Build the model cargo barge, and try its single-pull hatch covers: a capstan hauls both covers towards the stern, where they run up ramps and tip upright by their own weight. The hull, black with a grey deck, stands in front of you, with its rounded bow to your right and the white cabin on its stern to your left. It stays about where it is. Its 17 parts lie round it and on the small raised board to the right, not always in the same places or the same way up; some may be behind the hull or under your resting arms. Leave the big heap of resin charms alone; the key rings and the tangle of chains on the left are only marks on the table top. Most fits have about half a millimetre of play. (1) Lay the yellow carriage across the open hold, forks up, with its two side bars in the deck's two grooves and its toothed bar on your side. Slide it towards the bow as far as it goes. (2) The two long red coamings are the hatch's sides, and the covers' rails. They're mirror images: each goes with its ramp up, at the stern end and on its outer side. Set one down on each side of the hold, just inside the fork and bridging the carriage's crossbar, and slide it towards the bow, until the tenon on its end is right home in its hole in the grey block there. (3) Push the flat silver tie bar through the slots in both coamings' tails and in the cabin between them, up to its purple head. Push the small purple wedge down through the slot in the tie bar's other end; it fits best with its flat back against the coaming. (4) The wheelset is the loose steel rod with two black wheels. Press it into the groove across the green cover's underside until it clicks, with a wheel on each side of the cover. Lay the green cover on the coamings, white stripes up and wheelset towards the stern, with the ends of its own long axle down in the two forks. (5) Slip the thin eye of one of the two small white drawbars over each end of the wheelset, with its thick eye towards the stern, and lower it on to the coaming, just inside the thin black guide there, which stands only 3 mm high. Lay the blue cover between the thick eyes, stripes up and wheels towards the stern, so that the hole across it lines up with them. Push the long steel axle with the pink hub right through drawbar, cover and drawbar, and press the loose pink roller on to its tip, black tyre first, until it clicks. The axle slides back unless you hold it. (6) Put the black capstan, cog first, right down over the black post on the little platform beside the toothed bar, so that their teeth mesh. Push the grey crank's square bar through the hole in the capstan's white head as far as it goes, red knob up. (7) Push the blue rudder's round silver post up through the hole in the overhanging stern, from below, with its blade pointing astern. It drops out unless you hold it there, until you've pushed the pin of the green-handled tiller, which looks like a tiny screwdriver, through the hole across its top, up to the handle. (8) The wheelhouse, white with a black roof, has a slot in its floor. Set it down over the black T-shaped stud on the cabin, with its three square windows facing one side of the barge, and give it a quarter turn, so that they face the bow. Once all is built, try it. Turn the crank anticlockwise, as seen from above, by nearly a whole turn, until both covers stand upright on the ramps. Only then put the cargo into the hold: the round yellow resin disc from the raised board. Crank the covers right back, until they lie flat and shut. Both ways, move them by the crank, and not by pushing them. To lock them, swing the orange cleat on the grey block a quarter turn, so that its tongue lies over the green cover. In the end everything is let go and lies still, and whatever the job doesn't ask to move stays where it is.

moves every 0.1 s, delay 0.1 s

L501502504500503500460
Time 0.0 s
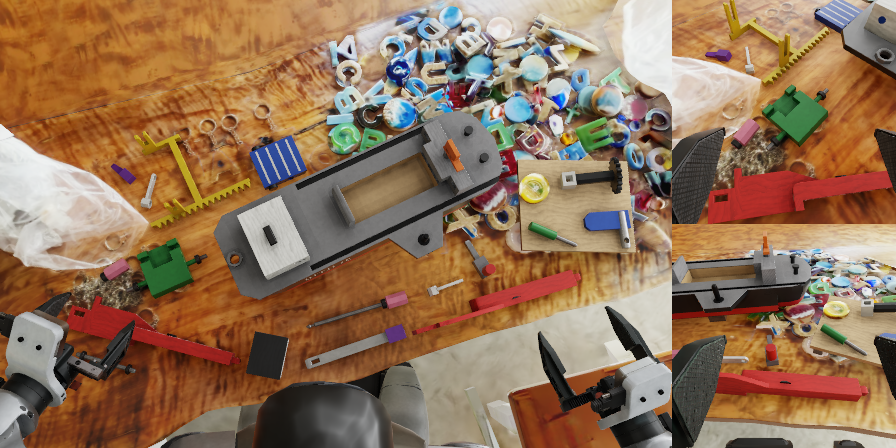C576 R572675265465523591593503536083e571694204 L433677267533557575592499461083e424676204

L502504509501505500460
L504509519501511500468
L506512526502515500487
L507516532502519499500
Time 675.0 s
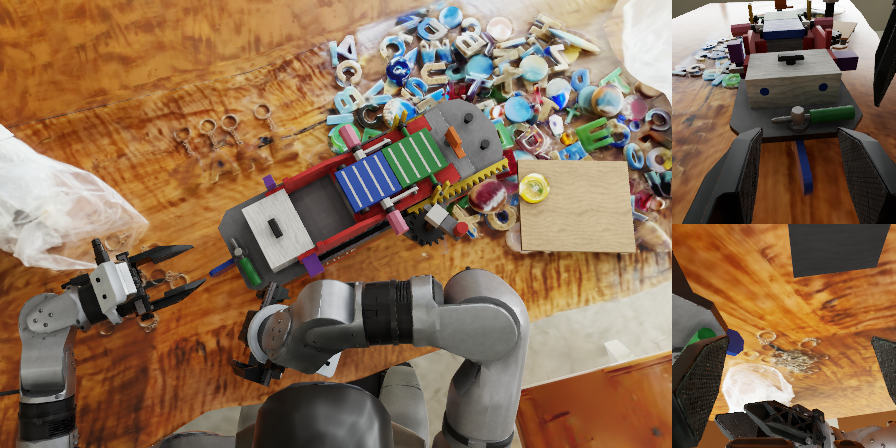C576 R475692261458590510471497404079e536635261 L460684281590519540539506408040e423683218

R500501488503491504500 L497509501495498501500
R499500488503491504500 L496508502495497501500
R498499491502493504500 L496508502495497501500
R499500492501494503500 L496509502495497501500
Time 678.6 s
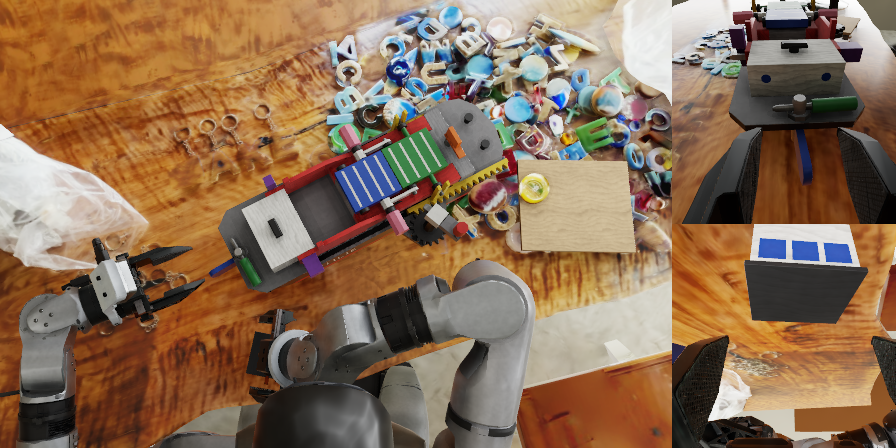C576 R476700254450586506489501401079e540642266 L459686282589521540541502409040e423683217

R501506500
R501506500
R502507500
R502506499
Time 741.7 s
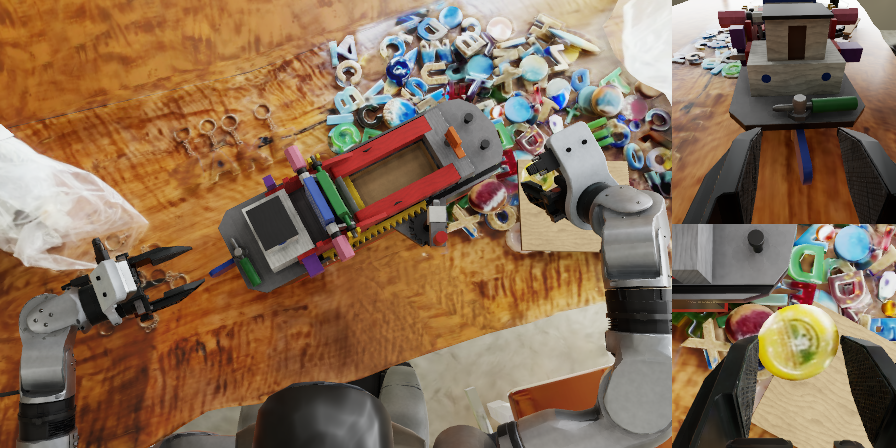C576 R568686311475580554589497546044e574644244 L459686282589521540541502409041e423683217

R485489498
R484489498499502499490
R484489499
R485490498499501499490
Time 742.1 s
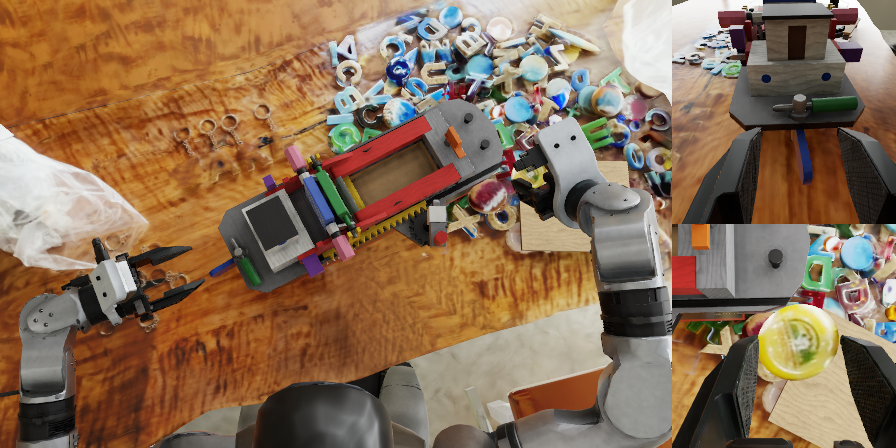C576 R563682311477581554590496544044e572642244 L459686282589521540541502409041e423683217

R485491499499501499490
R484492499498501498490
R482493500
R483493500498501499490
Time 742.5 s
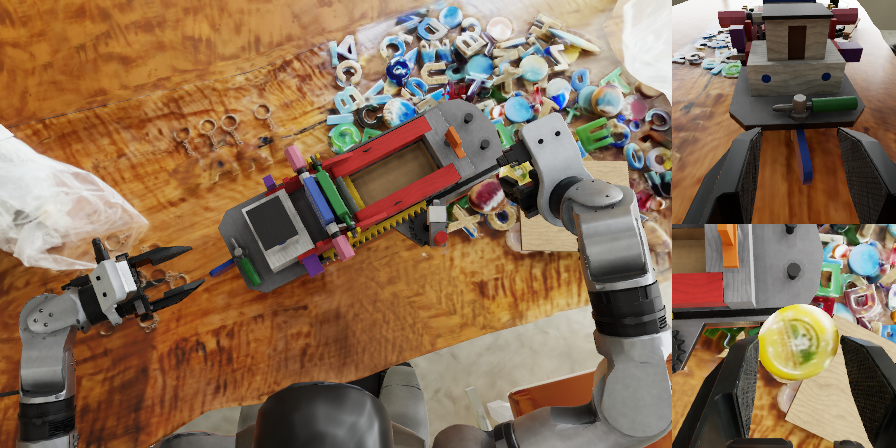C576 R558679310480582553590495543044e570640245 L459686282589521540541502409041e423683217

R484492500498501499490
R483491500
R483492500498501499490
R485493500
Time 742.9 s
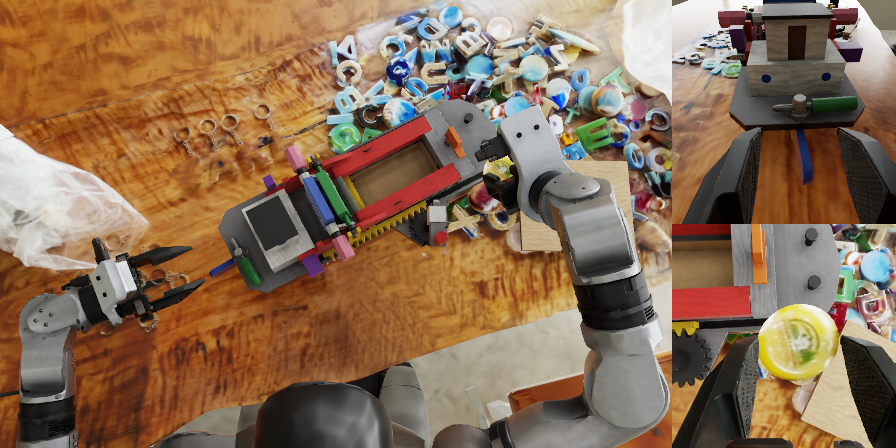C576 R553677310482584552591494542044e567638248 L459686282589521540541502409041e423683217

R484495500497500500490
R484496501496500500490
R482497501496500499490e487499513
R484496501496500500490e487500512
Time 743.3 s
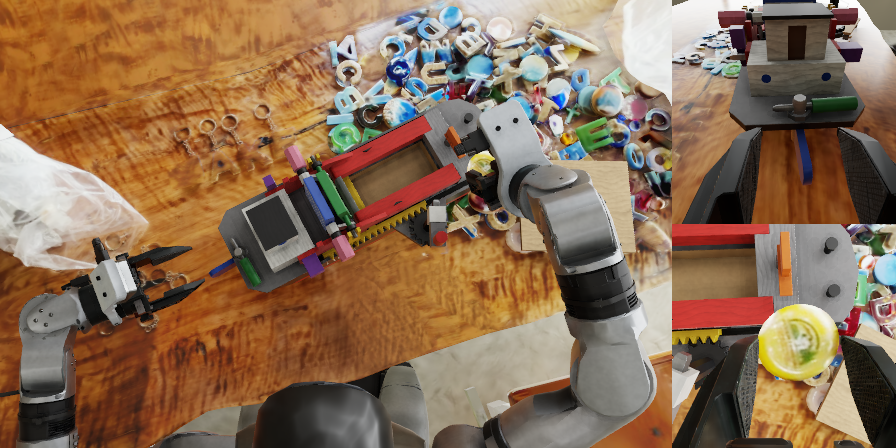C576 R547676311483586548590494542044e563636251 L459686282589521540541502409041e423683217

R483497501496500500490
R485497502497500499490
R485498501496501499490
R487497501497500500490
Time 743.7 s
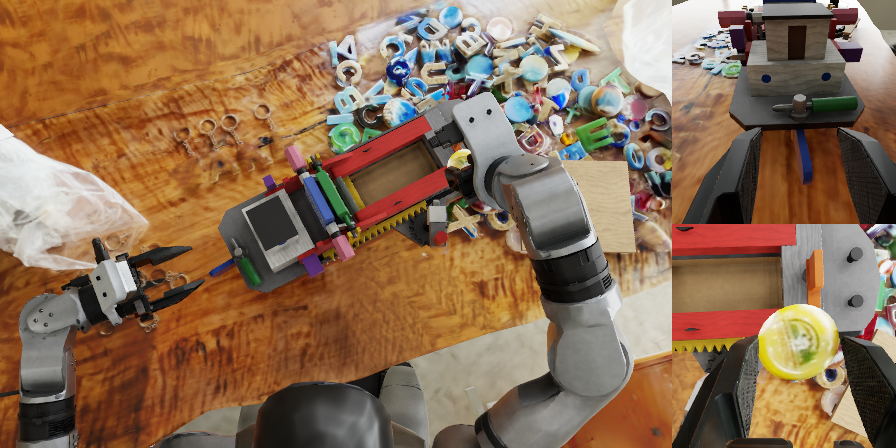C576 R541675311483588544590496543044e558636255 L459686282589521540541502409041e423683217

R489499502497501500490
R488503502496500499490
R488504503496500498490
R488504503495500498490
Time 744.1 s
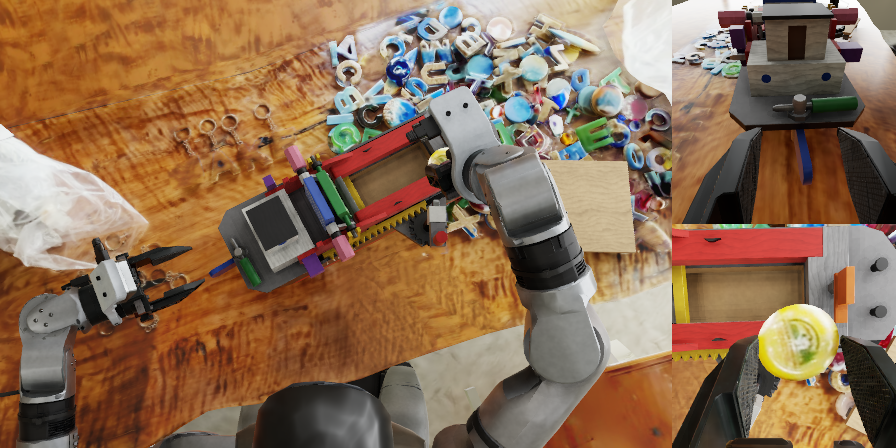C576 R535676311482590539589498546044e552635258 L459686282589521540541502409041e423683217

R490504504496500498490
R491503504496501498490
R492502504497501498490
R496501504498501498490
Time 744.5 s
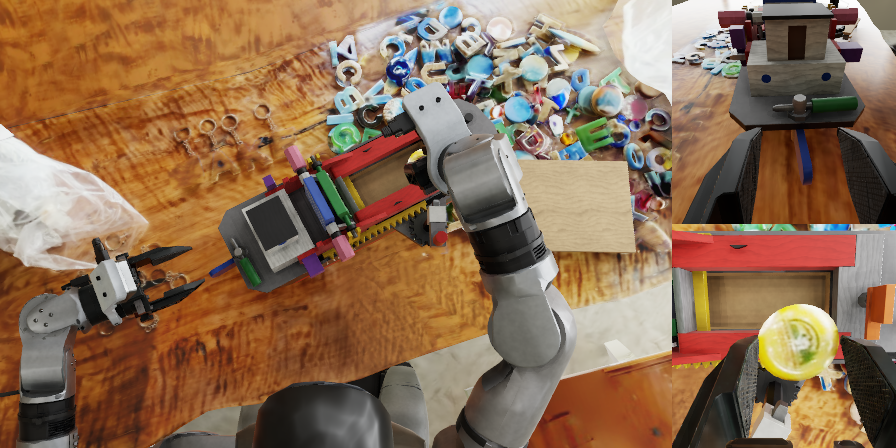C576 R529677312482593533588500547044e545635261 L459686282589521540541502409041e423683217

R499503504498501498490
R499504505
R498505505
R500506504499501498490
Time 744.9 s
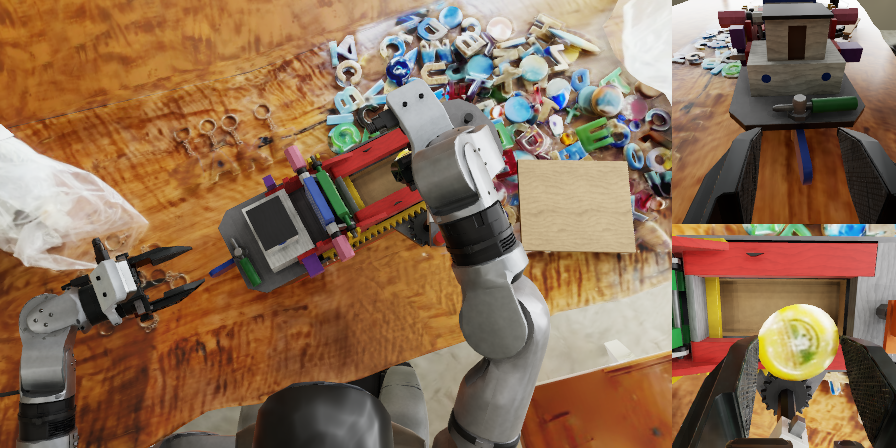C576 R527679313482594531588501548044e540636262 L459686282589521540541502409041e423683217

R499506503e488502502
R500505504
R502503504499502499490
R501502504
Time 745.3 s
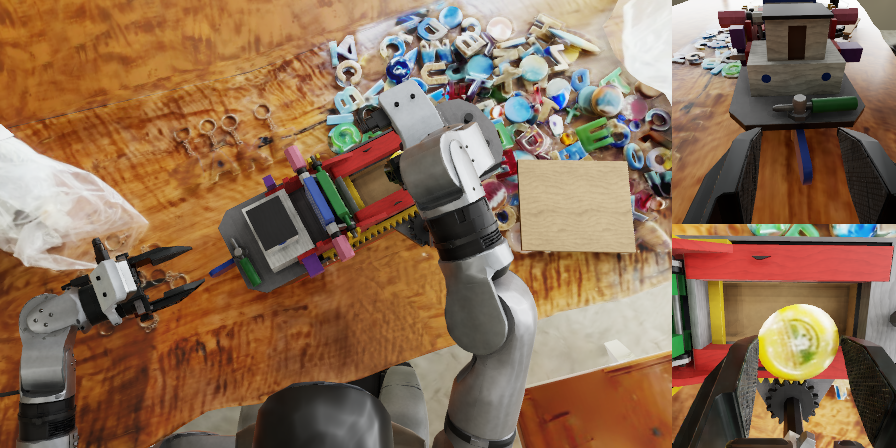C576 R525681313482594528587502549044e537637263 L459686282589521540541502409041e423683217

R501502504
R504503504500502498490
R503503504
R505502503
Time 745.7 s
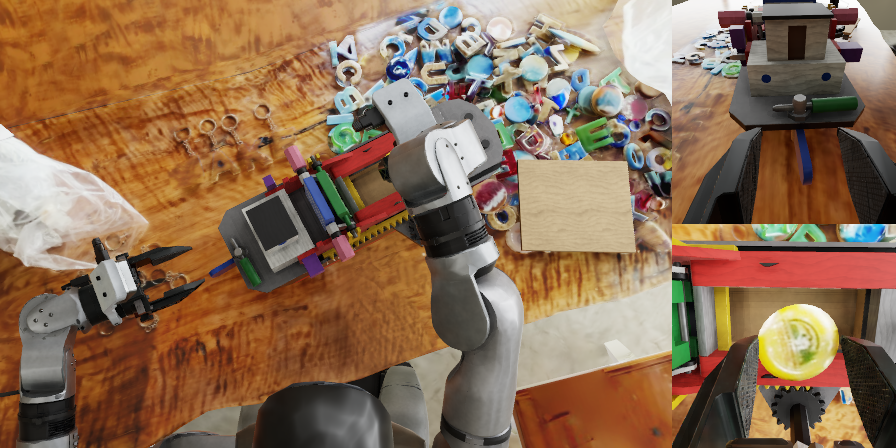C576 R523682313482595527587503549044e535638264 L459686282589521540541502409041e423683217

R506502503
R505503503
R503505502
R503505502
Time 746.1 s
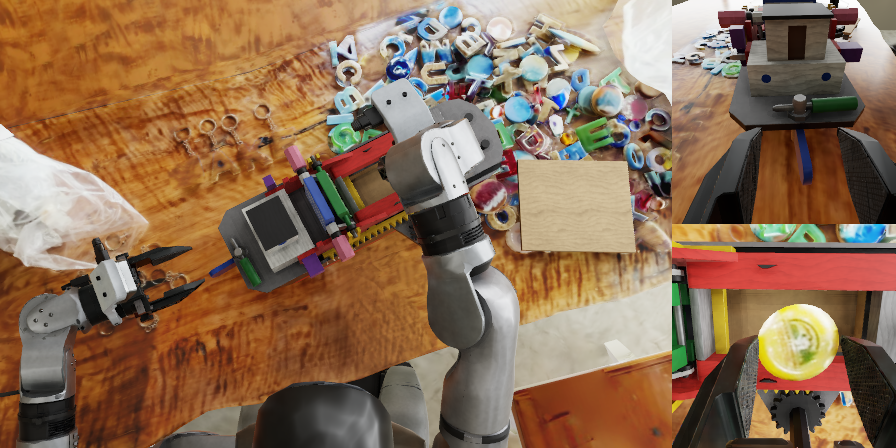C576 R523683314483595527588502548044e534639264 L459686282589521540541502409041e423683217

R503504502
R503504502
R503503502
R503503502
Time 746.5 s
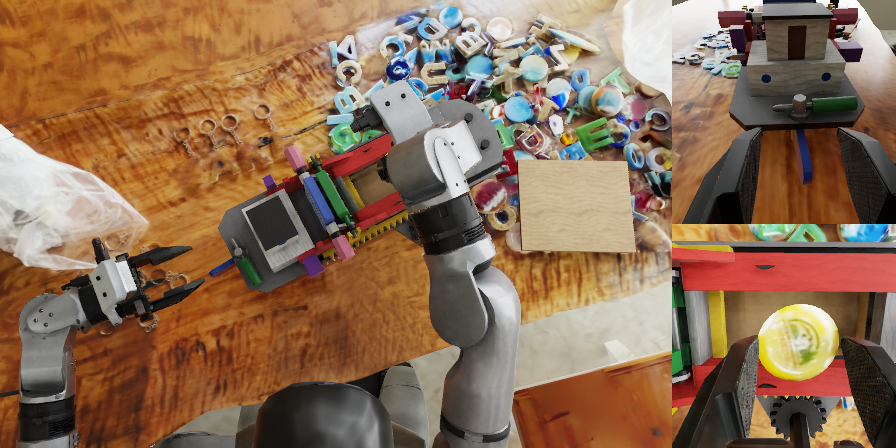C576 R523684314483595527588502548044e535640264 L459686282589521540541502409041e423683217

R503502502
R504501502
R504500502
R504500501
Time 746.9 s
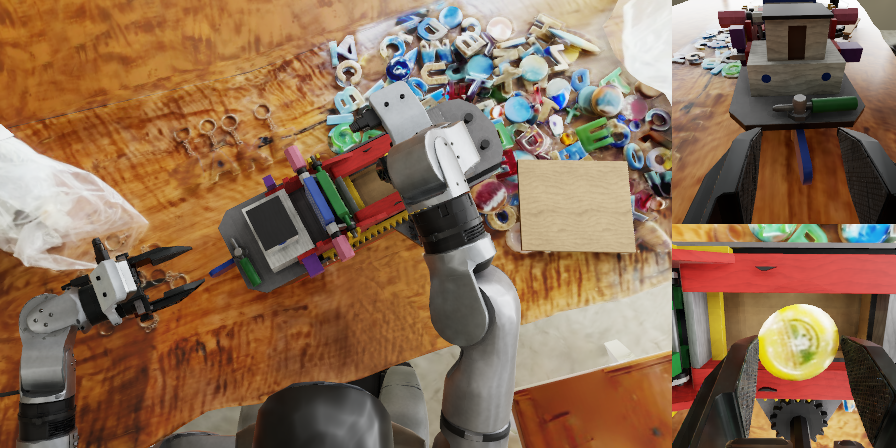C576 R523685314483595527587502549044e535640265 L459686282589521540541502409041e423683217

R506500502
R505500501
R504500501
R504500501
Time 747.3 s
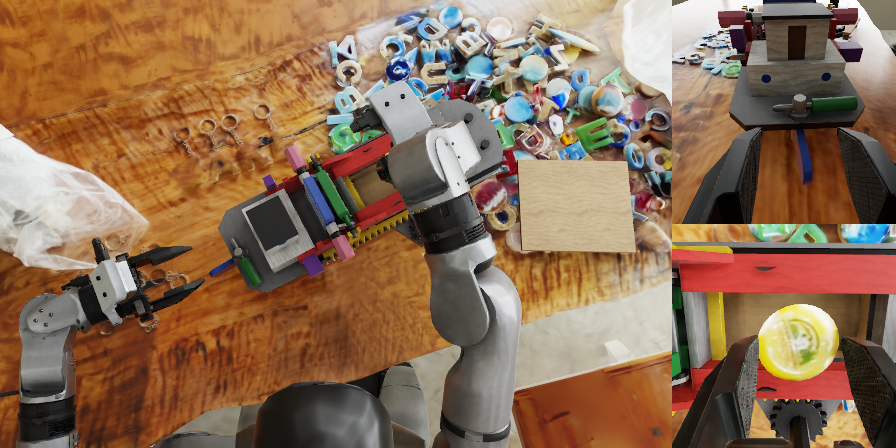C576 R523685314483595527587502548044e535640265 L459686282589521540541502409041e423683217

R504500501
R504500501
R504500501
R504500501
R504500501
R503503501
R502507501
R502511501
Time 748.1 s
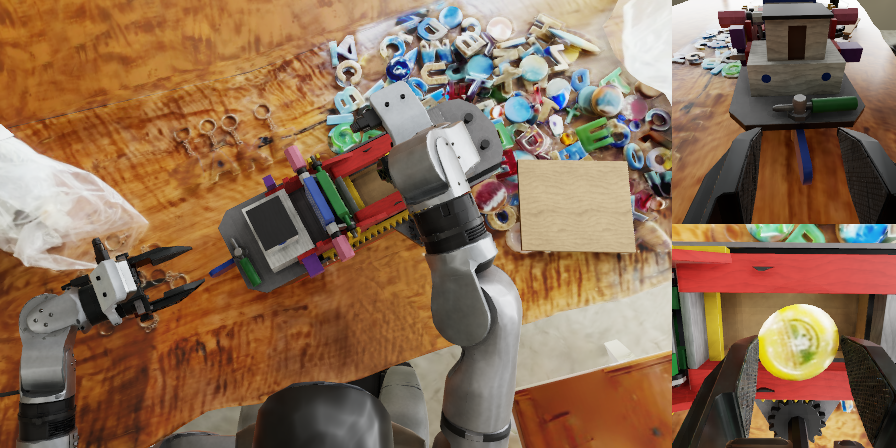C576 R523686315484595528588501548044e536640265 L459686282589521540541502409041e423683217

R502512500
R501508500
R500507501
R500508502
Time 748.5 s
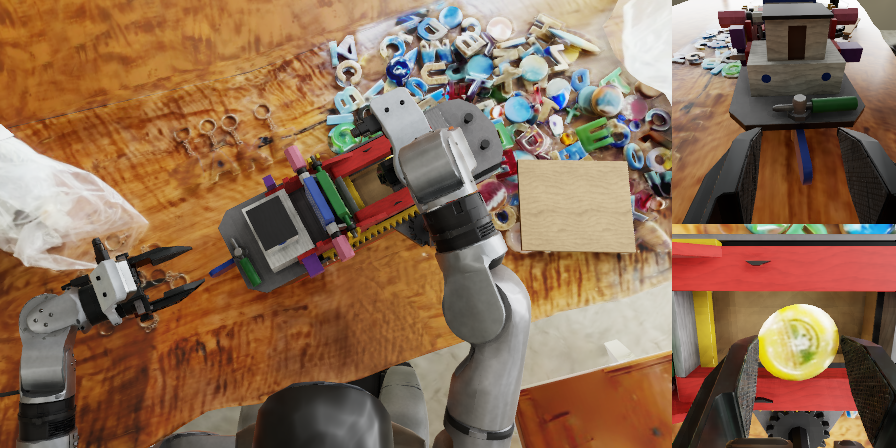C576 R523689314484595528588501548044e538641265 L459686282589521540541502409041e423683217

R501509502
R502508501
R502507501
R501507501
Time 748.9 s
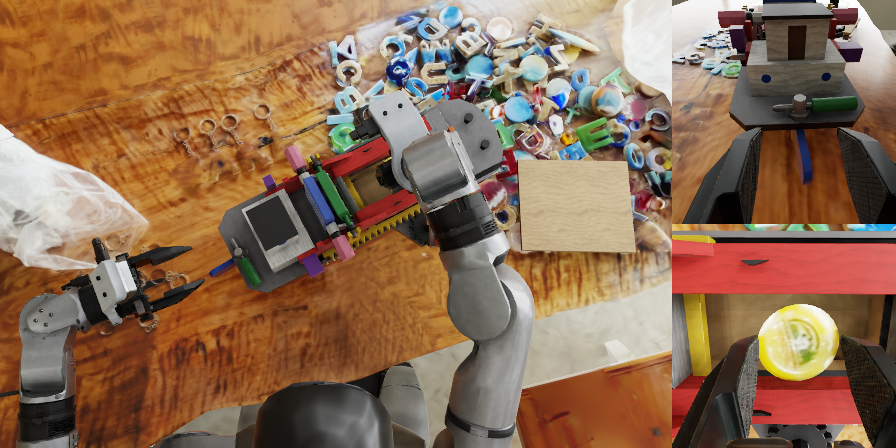C576 R523692314484595528588501548044e540642266 L459686282589521540541502409041e423683217

R500506501
R501506501
R501505501e504508503
R500505501e503509504
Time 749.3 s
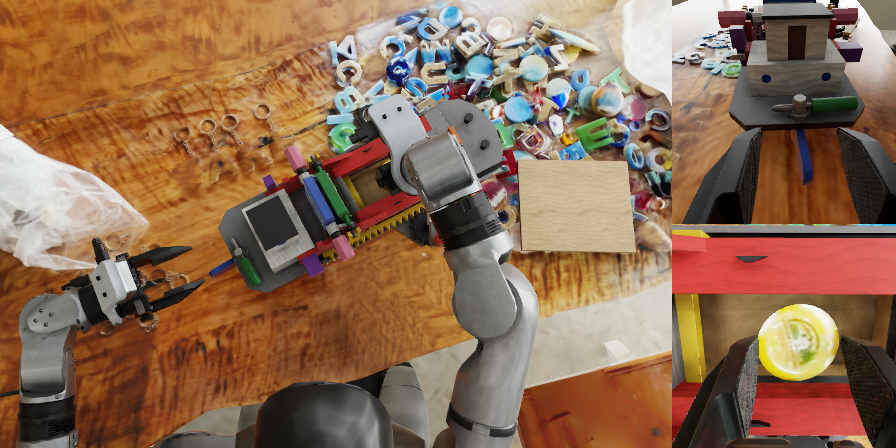C576 R523695314483595527588502548044e541644266 L459686282589521540541502409041e423683217

R502502502
R502500502
R503502502
R502505501
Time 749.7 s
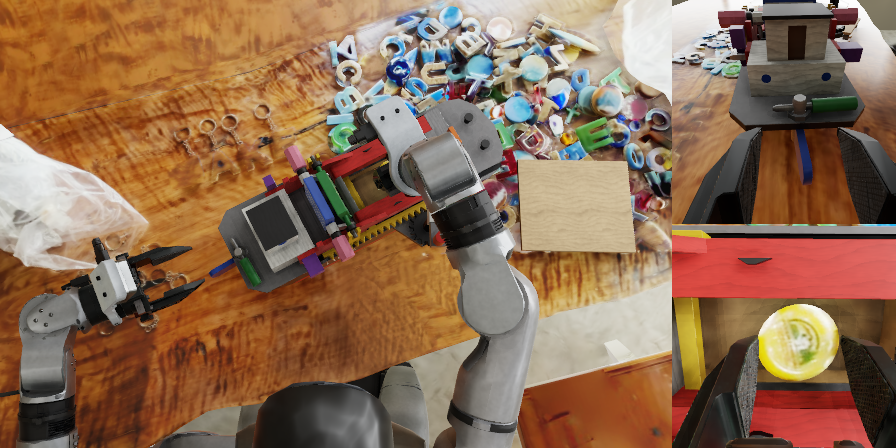C576 R523695315484595528588501548044e542646267 L459686282589521540541502409041e423683217

R501505501
R500504501
R501504501
R500503500
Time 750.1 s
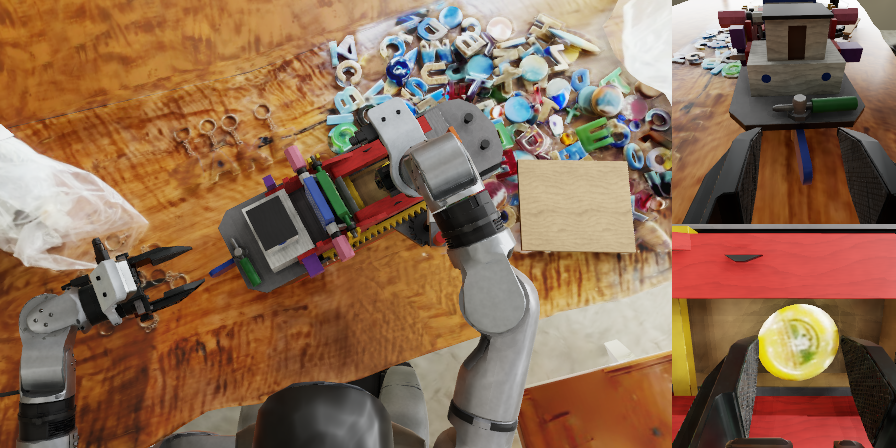C576 R523697315484595528588501548044e542647267 L459686282589521540541502409041e423683217

R500503501
R500504501
R500504501
R500502500
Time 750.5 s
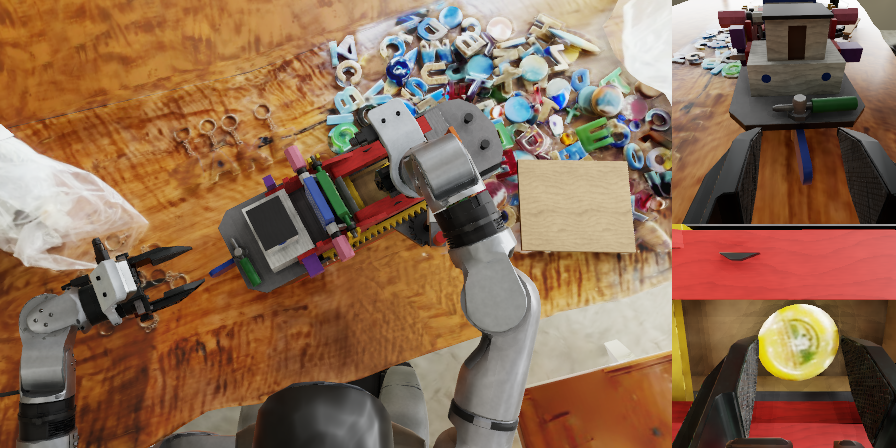C576 R523698315484595528588501548044e543647267 L459686282589521540541502409041e423683217

hold
hold
hold
hold
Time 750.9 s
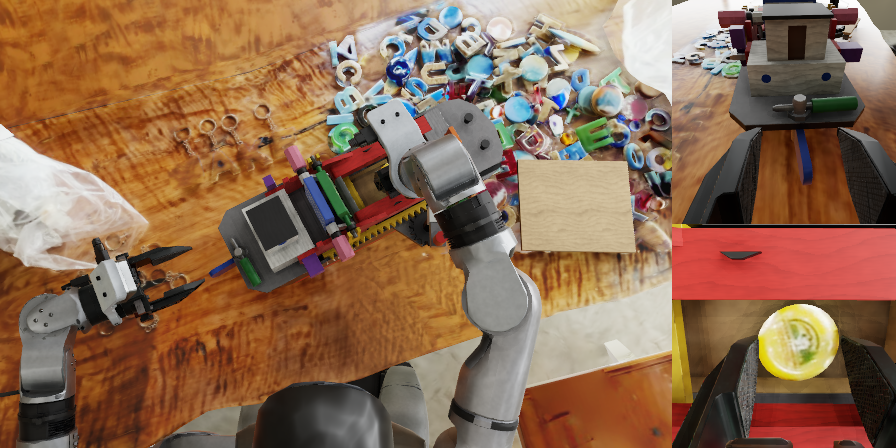C576 R523698315484595528588501548044e543647267 L459686282589521540541502409041e423683217

R501502501
R501503501
R501502500
hold
R500501500500499500514
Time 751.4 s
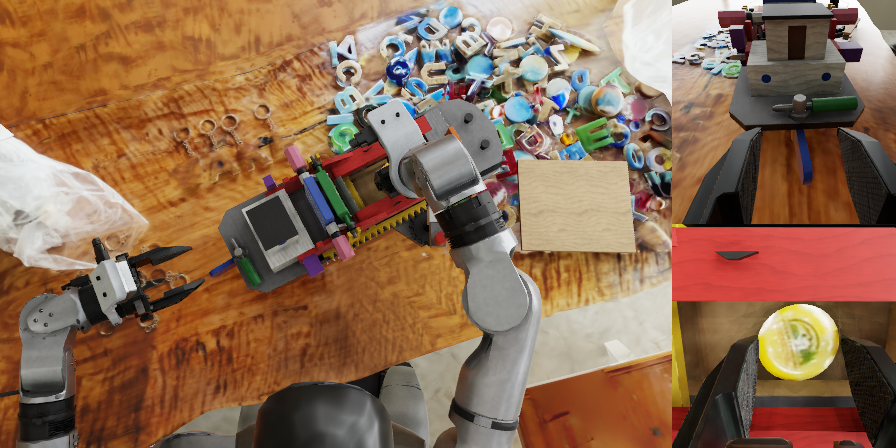C576 R523699315484595528588500548044e543648267 L459686282589521540541502409041e423683217

R500500500500499500511
R500500500500500500508
R502500501
hold
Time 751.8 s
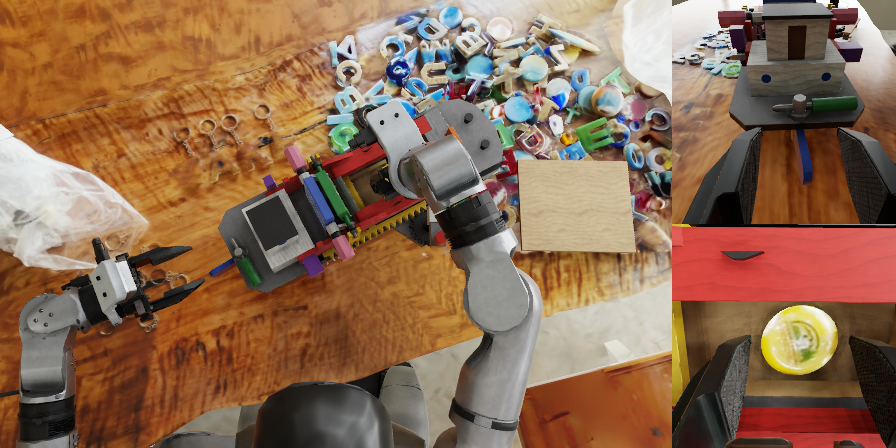C576 R523699315483595528588501548054e543648267 L459686282589521540541502409041e423683217

hold
R502499500
R502497500
R501491500
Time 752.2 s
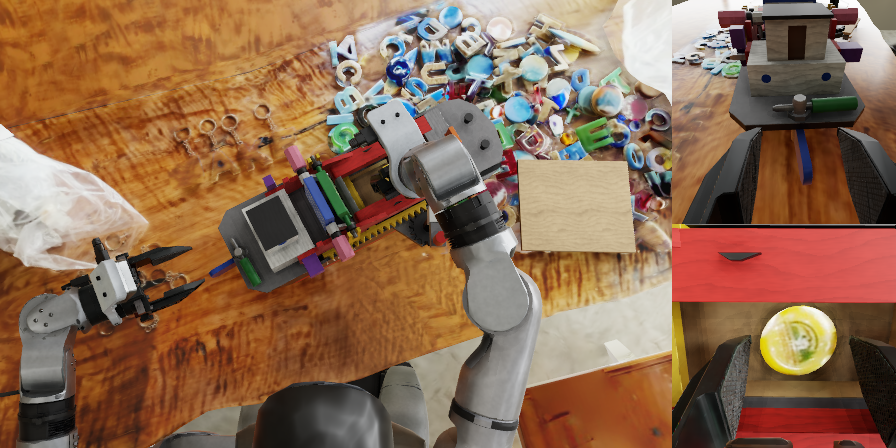C576 R523699315483595528588502548054e543647267 L459686282589521540541502409041e423683217

R501485500
R502488501
R503488500
R503486500
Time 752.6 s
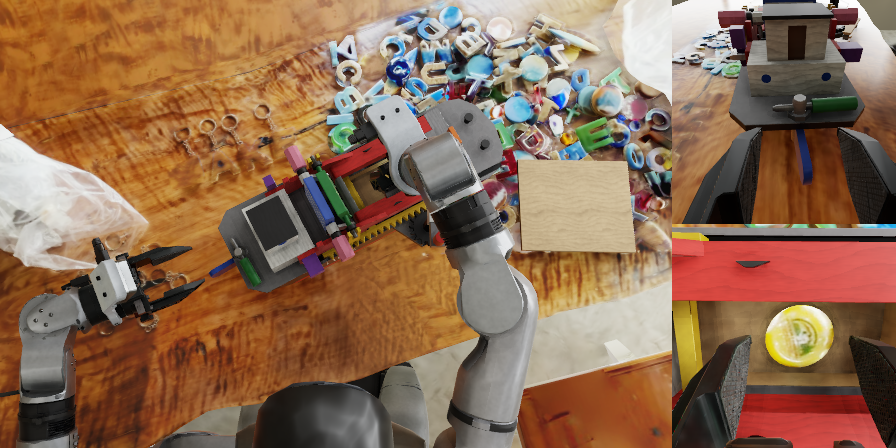C576 R523695315483595527588502548054e541645267 L459686282589521540541502409041e423683217

R503482501
R504484501
R506484500500500498490
R506484499501500498490
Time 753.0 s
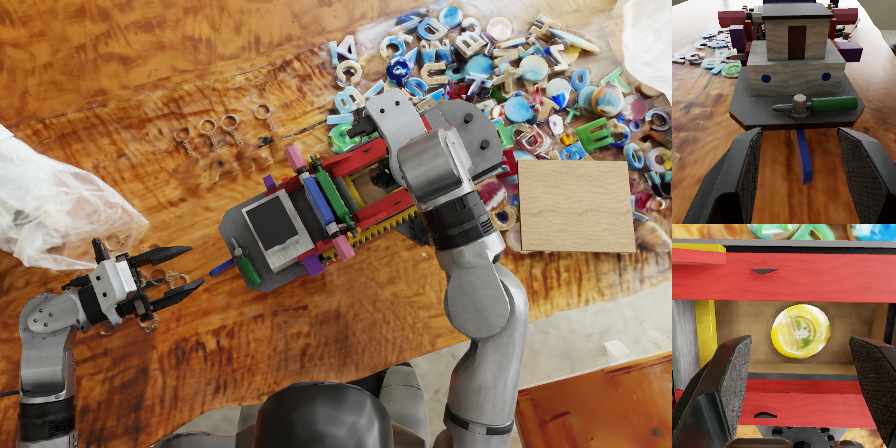C576 R522689315482595527587503549049e538643266 L459686282589521540541502409041e423683217

R507483499501500498495
R506483498
R508482498501500499500
R507488499
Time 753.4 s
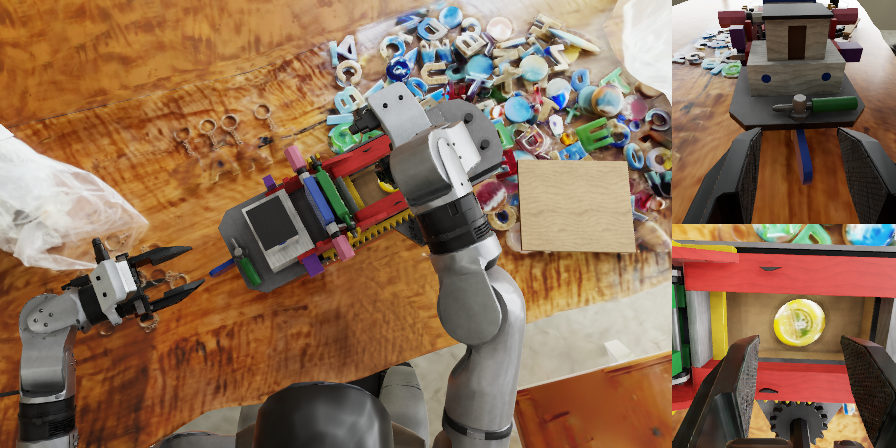C576 R523684314481594527586503551044e537640265 L459686282589521540541502409041e423683217

R507489497502499499500
R506488496503498500500
R505484494503496502500
R502485492502495502500
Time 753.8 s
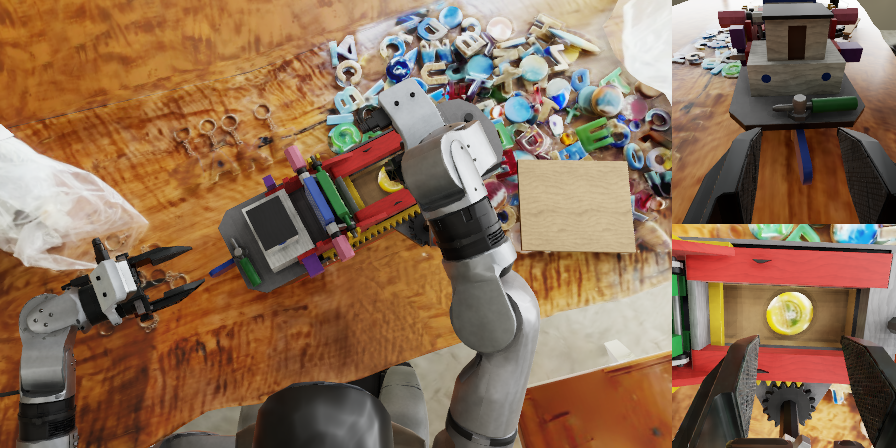C576 R525679313479593529585502552044e540637263 L459686282589521540541502409041e423683217

R503485492503495502500
R503485493503496501500
R501486494503496502500e506488489
R501488493503495502500
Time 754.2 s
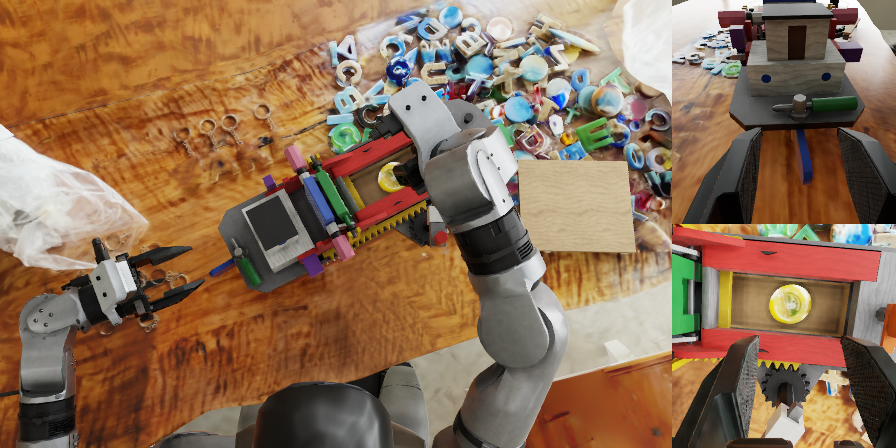C576 R526673311476592532582502557044e545633259 L459686282589521540541502409041e423683217

R504489491502495503500
R507491490502495503500
R506489490503494502500
R505488491503494502500
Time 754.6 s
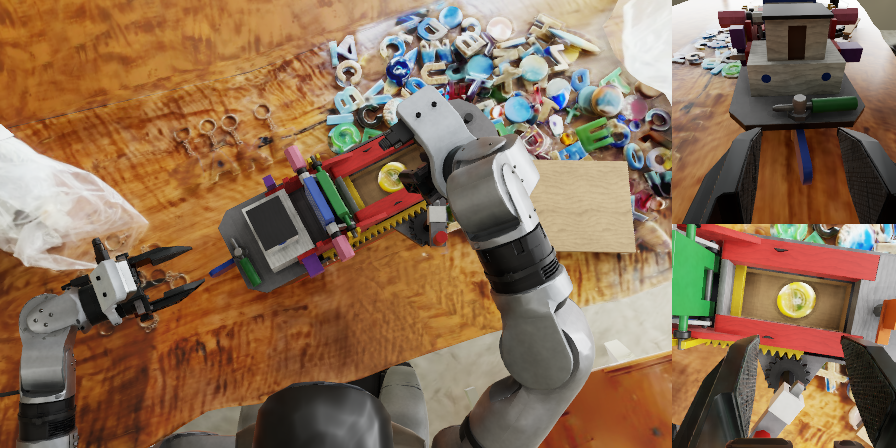C576 R528669307470589533579504561044e550630255 L459686282589521540541502409041e423683217

R503488491504494502500
R504492494503496501500
R504493492503495502500
R503492491503494502500
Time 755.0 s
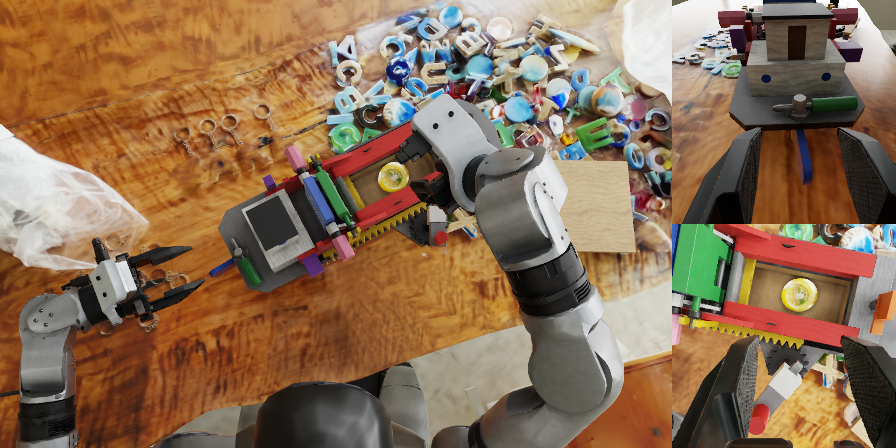C576 R529666304465587534575504566044e555629251 L459686282589521540541502409041e423683217

R505490489504493503500
R504490489505492503500
R504491489505492503500
R504492488505492503500
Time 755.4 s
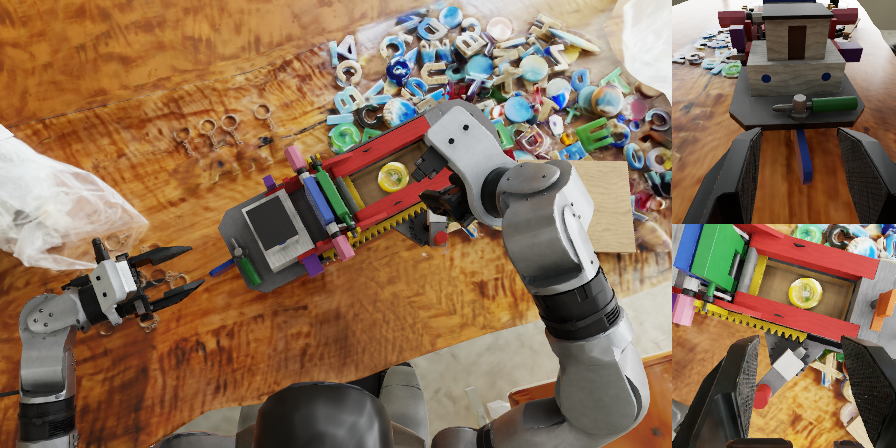C576 R532662300458583536570505571044e560629246 L459686282589521540541502409041e423683217

R505494487505491504500
R505495486505490504500
R505495487505491504500
R503496490504493502500
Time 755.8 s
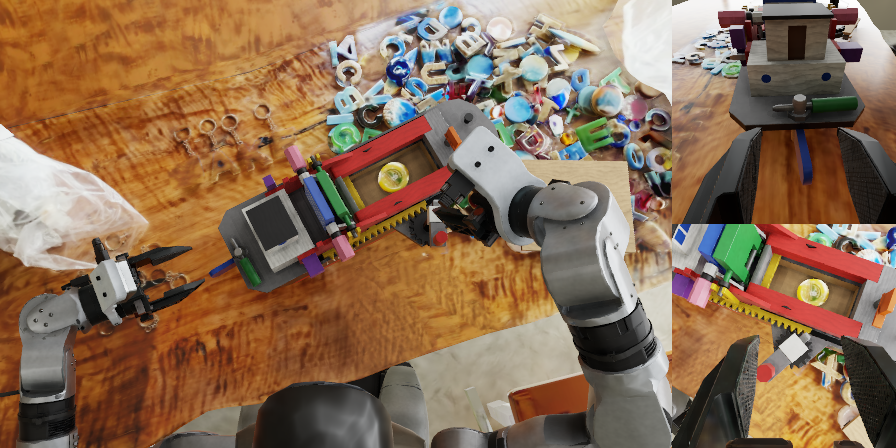C576 R534659296449578537562504578044e567631241 L459686282589521540541502409041e423683217

R503499490504493502500
R503501490504492502500
R504502489504492503500
R504502490504493502500
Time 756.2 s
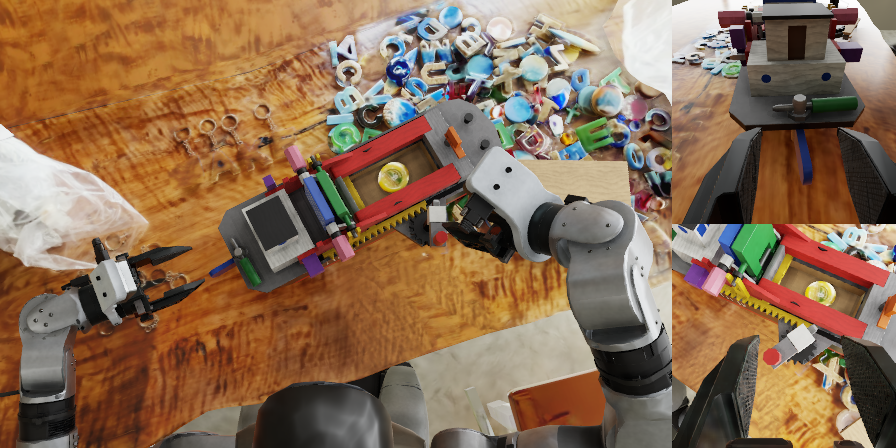C576 R536659292443573536556503583044e571634236 L459686282589521540541502409041e423683217

R503502490503493502500
R502502492503494501500
R501504494502495501500
R500505495502496501500
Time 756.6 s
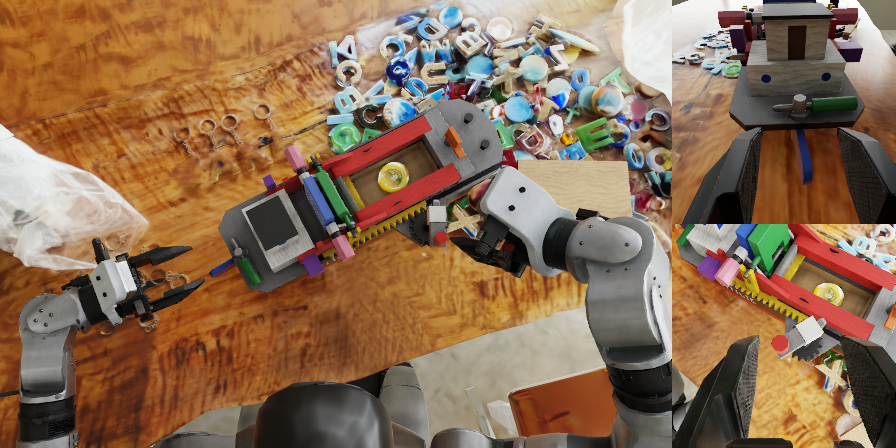C576 R537659289438570536551502586044e574638233 L459686282589521540541502409041e423683217

R500506496502496501500
R500507496501497500500
R500507497501497500500
R500506497
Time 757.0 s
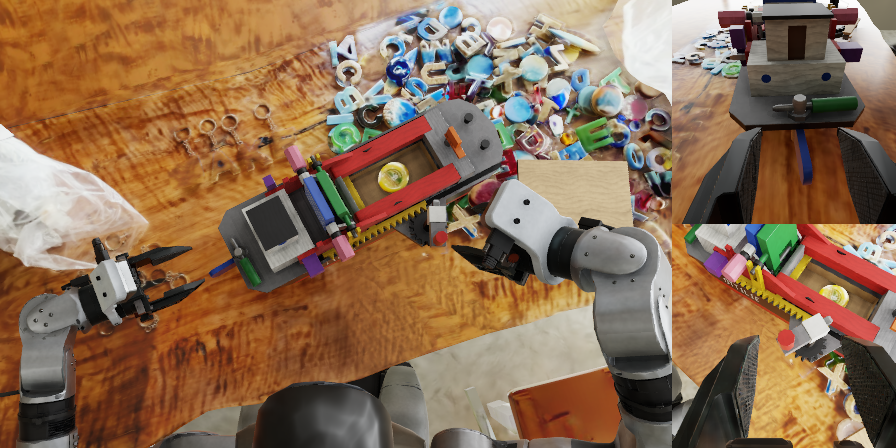C576 R537661287435568535548501588044e576640231 L459686282589521540541502409041e423683217

R500506498501497500500
R500506498
R500506498501498500500
R500506499
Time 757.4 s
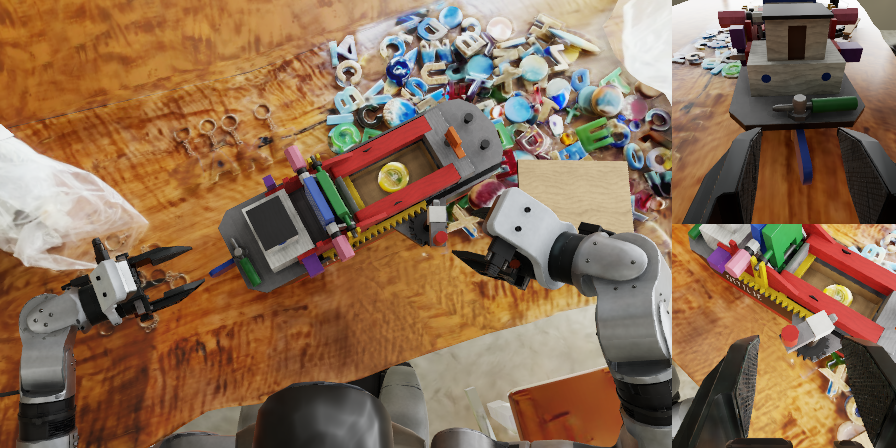C576 R537662286434566534546500589044e577642230 L459686282589521540541502409041e423683217

R499506499500498500500
R498506500
R498506500
R498507501
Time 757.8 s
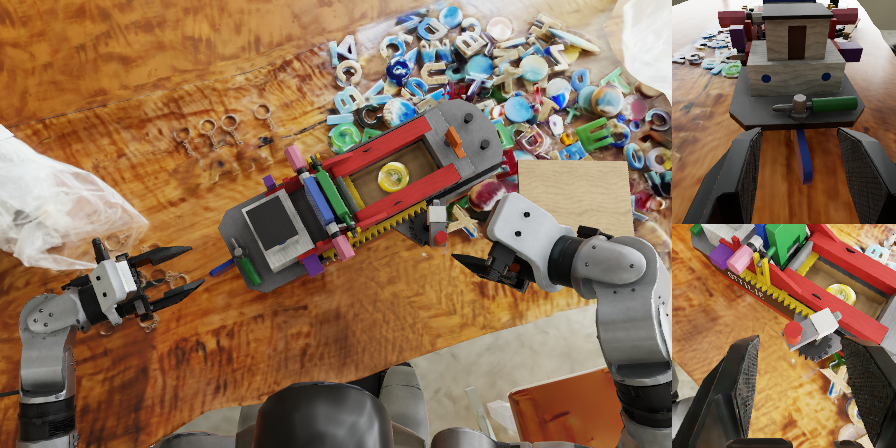C576 R538664286433566534545499589044e578643229 L459686282589521540541502409041e423683217

R497507501
R497505500
R498503500
R498503500
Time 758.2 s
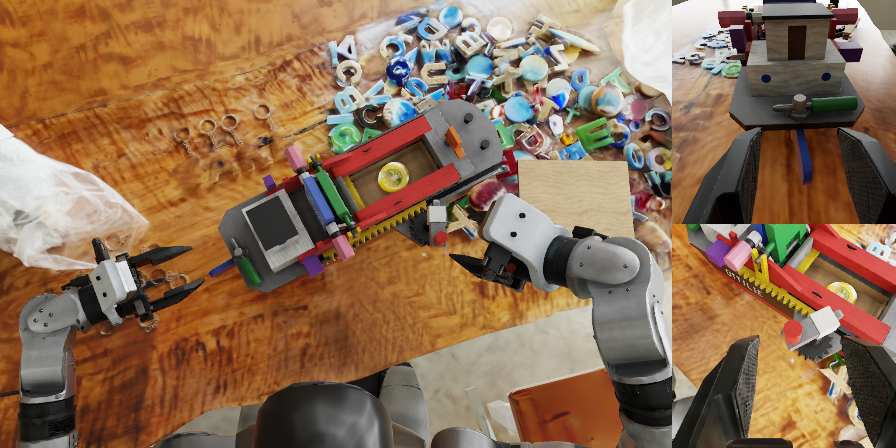C576 R537665286433566534545499590044e578643229 L459686282589521540541502409041e423683217

R498503500
R498503500
R499502500
hold
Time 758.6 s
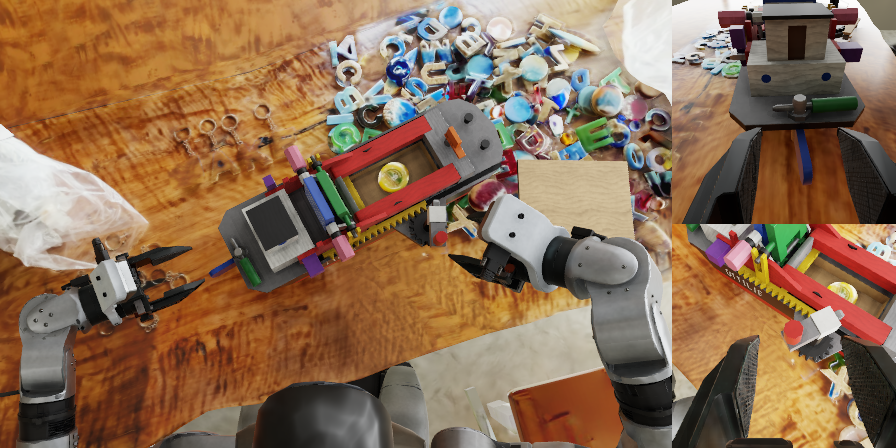C576 R537665286433566534545499590044e578643229 L459686282589521540541502409041e423683217

hold
hold
hold
hold
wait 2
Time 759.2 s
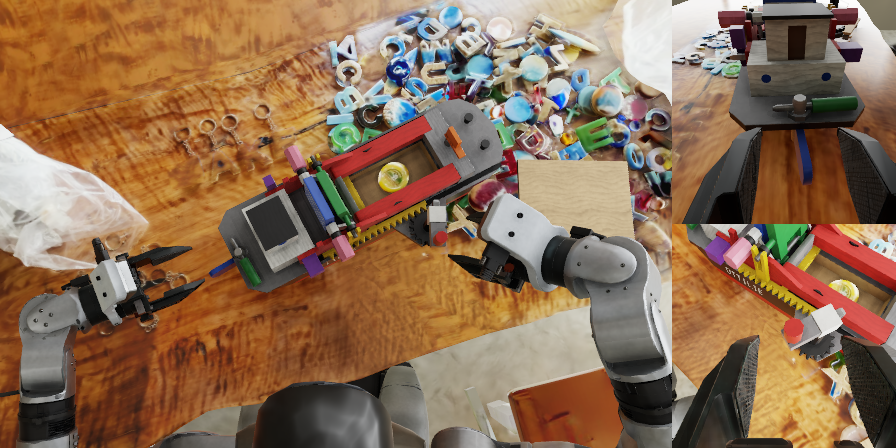C576 R537666286434567533545499590044e578643229 L459686282589521540541502409041e423683217

hold
hold
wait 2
R498502501500500501492
R497504501500500501492
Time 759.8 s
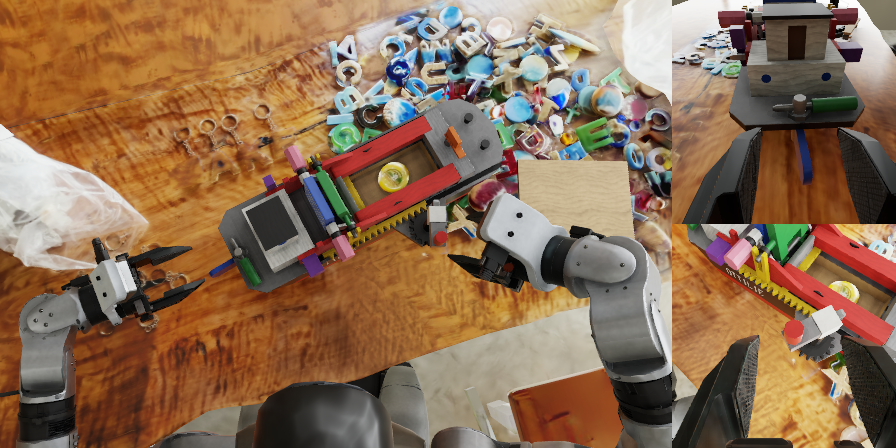C576 R537666286433566533544499590041e578643230 L459686282589521540541502409041e423683217

R496507502500500500495
R496509501
R496510501
R496509501
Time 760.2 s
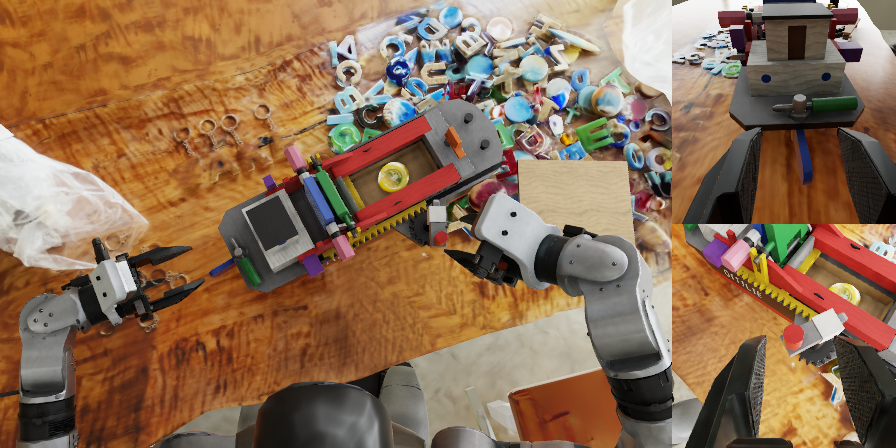C576 R535668287433566534544499590036e578643230 L459686282589521540541502409041e423683217

R497506501
R498506501
R498506501
R497507500
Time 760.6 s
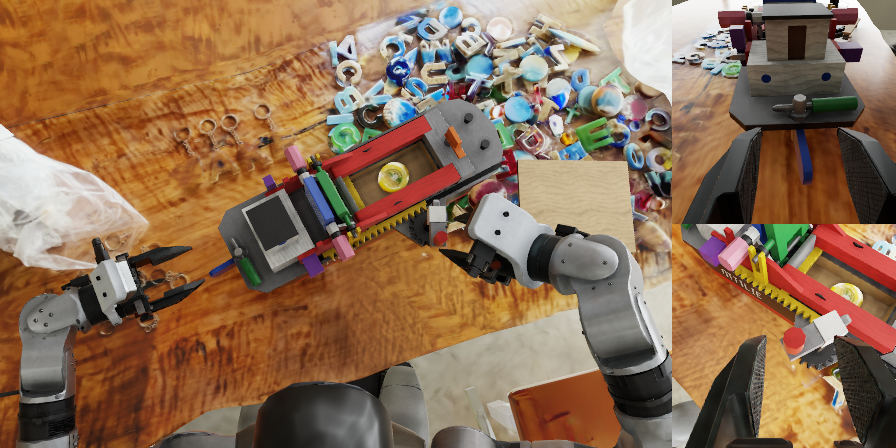C576 R535670288433566534544499590036e578643230 L459686282589521540541502409041e423683217

R497507500
R497507500
R498506500
R498506500
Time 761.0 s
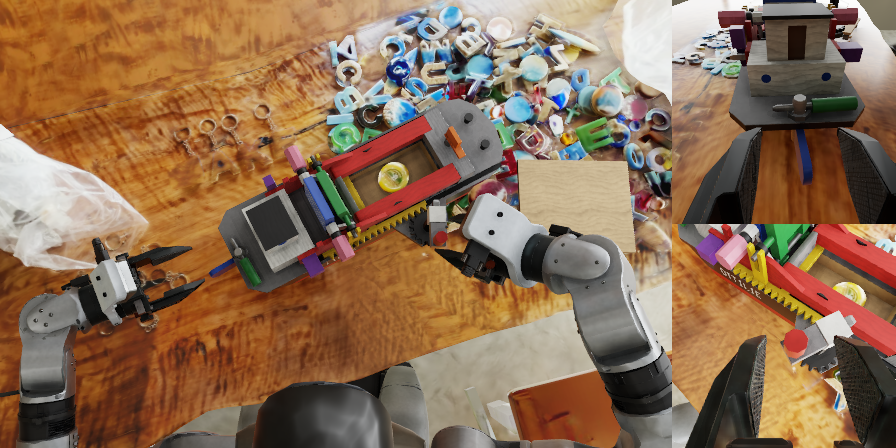C576 R534671288433566534544499590036e578643230 L459686282589521540541502409041e423683217

R498506500
R498506501
R498506501
R498506500
